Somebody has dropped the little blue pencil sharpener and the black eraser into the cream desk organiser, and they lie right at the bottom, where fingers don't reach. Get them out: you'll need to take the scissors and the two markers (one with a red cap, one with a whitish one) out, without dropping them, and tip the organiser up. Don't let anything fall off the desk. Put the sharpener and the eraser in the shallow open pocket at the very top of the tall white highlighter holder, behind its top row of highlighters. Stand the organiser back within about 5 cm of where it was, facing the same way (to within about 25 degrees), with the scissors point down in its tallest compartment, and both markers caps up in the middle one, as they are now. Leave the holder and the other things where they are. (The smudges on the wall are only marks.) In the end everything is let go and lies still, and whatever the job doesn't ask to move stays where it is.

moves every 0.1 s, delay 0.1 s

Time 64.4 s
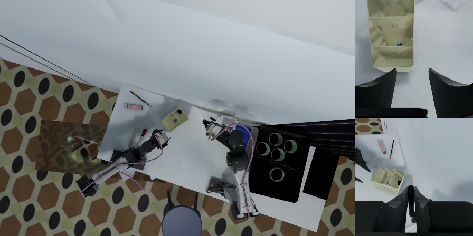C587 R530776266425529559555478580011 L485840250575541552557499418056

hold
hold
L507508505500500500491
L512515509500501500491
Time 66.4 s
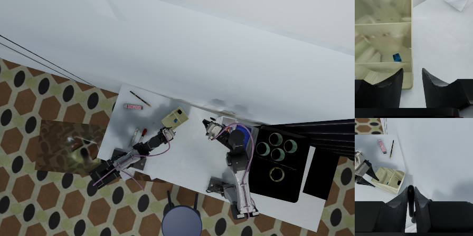C587 R530776266425529559555478580011 L494849256576539552556501417033

L499504500
L499504500
L499503500
L499503500
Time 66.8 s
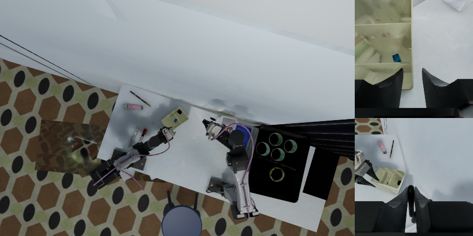C587 R530776266425529559555478580011 L494849256577539551555500417033

L499503500
L499503500
L499502500
L499502499
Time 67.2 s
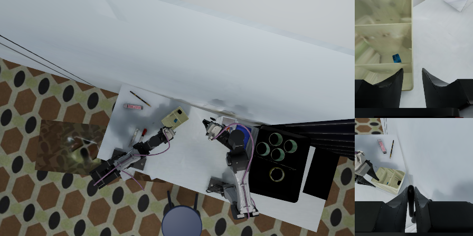C587 R530776266425529559555478580011 L495849257577539551555500417033

L499502500
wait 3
L499501500500499500468
L499501500500499500468
L500502498499500500487
hold
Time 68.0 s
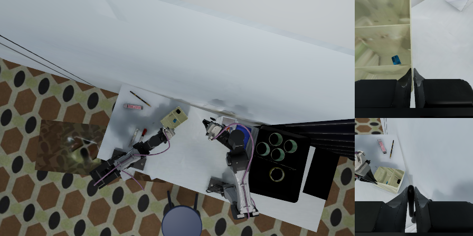C587 R530776266425529559555478580011 L494849257576540551556500417003

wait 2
L505492502501500498498
L510482506503500496498
L506469502502499497498
L501455499501498497498
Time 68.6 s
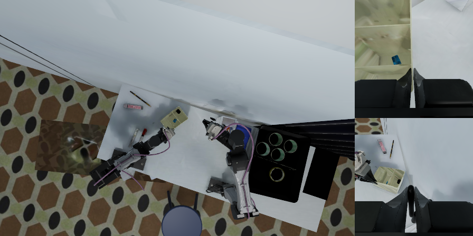C587 R530776266425529559555478580011 L494849257575541551556500417003

L499442495502498495499
L506443501506498491499
R501494502 L513442500505494492499
R502489505 L515444497502489497499
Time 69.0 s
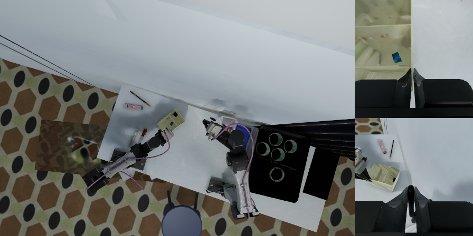C587 R530776266425529559555478580011 L490846252570552548557499418003

R503483508 L517444494499484500499
R503480510 L519441497499479499499
R502479509 L519446499498476499499
R501480509 L518452498496475499499
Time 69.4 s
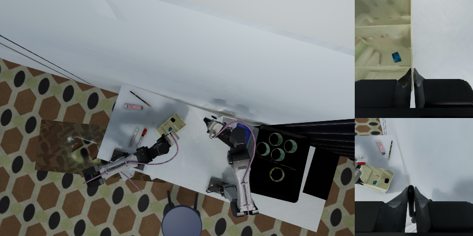C587 R531772269426530560556479580011 L491840244553569549567502425003

R500485505 L519455498495474498499
R500490502 L522457496495475497499
R499495500 L525460494494475495499
R499496500 L526463492493476494499
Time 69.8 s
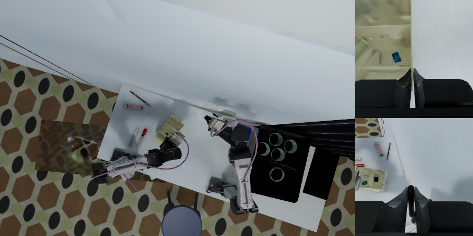C587 R531769271426530561557479580011 L491835238529582550581507442003

R499496500 L527467492492476493499
R498496499 L529470491491477493499
R499497499 L531474491489479493499
R499498499 L533477489486480493499
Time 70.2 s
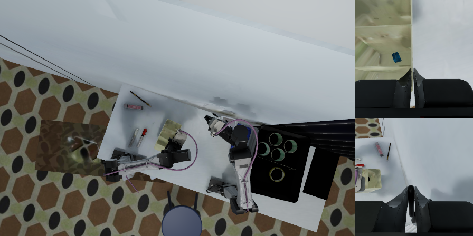C587 R531768271426529560556478580011 L493832235512588545591509459003

L534480488484481493499
L535482488483482493499
L533486489482482493499
L532488489481482493499
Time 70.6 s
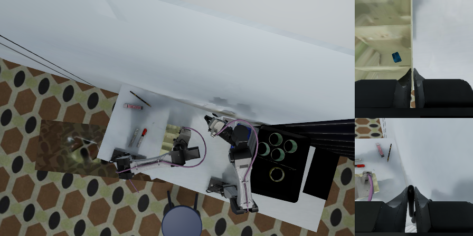C587 R531768271425529559555478580011 L500830230500595530597508476003

L531489488481482493499
L532489487480482492499
L532490486480482491499
L532491486479483490499
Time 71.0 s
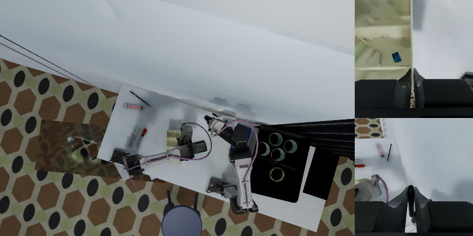C587 R531768271425529559555478580011 L507832226493599507600507496003

L531493485479483490499
L531493485478483490499
L531493485478483489499
L532493486478483487499
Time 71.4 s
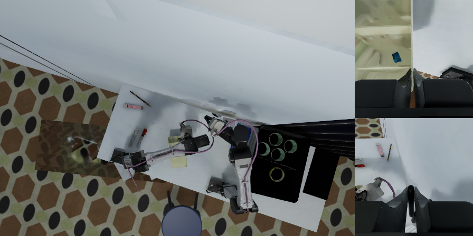C587 R531768271425529559555478580011 L512835222494599486599508513003

L531492487478483486499
L525495486476484488499
L521494486475484489499
L520491486475485488499
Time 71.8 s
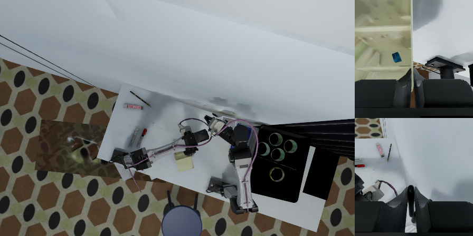C587 R531768271425529559555478580011 L518837220505595469596504528003

L519486487475486486499
L518481488475487485499
L515476490477489485499
L514472491480491484499
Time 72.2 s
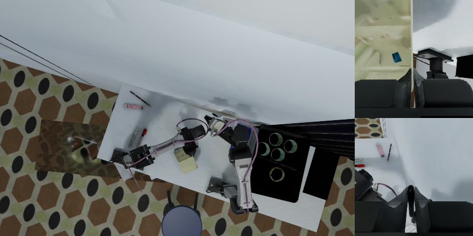C587 R531768271425529559555478580011 L521841217518584449590506542003

L512471492482494484499
L510470493483496484499
L509472494484497484499
L508474496485497484499
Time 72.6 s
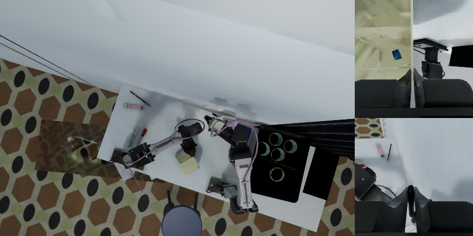C587 R531768271425529559555478580011 L523840216527574439588507547003

L508475496485498484499
L507476496485499484499
L507478496484499483499
L507481497482498481499
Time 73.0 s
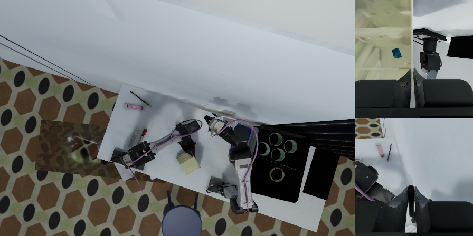C587 R531768271425529559555478580011 L523838216534564431587507549003

L506483498480498481499
L505485497479498482499
L504487497484499486499
L503488498490500490499
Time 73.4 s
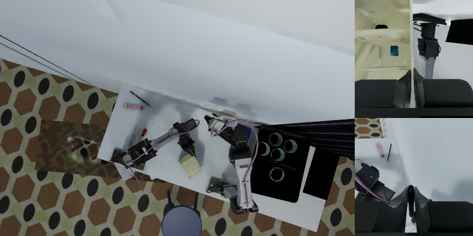C587 R531768271425529559555478580011 L524837215544546423586504552003

L502489499495501493499
L503489500497501493499
L503489501498501493499
L504489501498500493499
